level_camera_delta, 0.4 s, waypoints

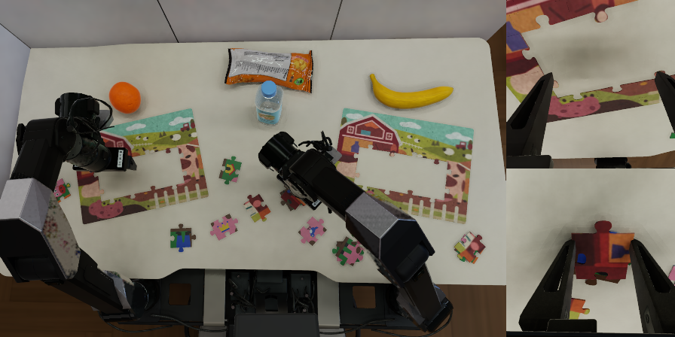R 64 834 108, 0 100 0, 73 0 -68, 44. L -356 784 158, 0 100 -1, 100 0 -2, 83. Camera 849, -5 98 19, 100 5 0

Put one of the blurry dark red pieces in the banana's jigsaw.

R500489500500478500494 L551503475500529500474
